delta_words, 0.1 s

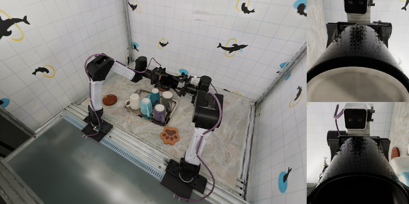R 125 546 653, -86 0 51, 0 100 -1, 80. L 76 546 673, 85 1 -52, 2 -100 2, 80. Camera 783, 0 74 67, 100 0 0

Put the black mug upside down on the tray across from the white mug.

R right 2 down 4 near 1 tipnear 1 open 16 L right 5 down 1 away 4 ccw 1 tipright 1 close 15
